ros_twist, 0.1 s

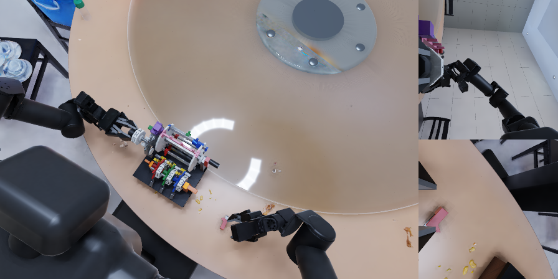R 187 -304 80, -39 44 -81, 72 69 2, 45. L 268 142 206, 0 -97 26, -100 0 0, 26. Camera 162 -221 1010, 26 16 -95, 52 -85 0

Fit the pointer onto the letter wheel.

right_twist: {linear: {x: -0.002, y: 0.030, z: 0.021}, angular: {x: -0.03, y: -0.17, z: 0.72}}
right_gripper: {position: 0.044}
left_twist: {linear: {x: 0.000, y: 0.000, z: 0.000}, angular: {x: 0.00, y: 0.00, z: 0.00}}
left_gripper: {position: 0.000}
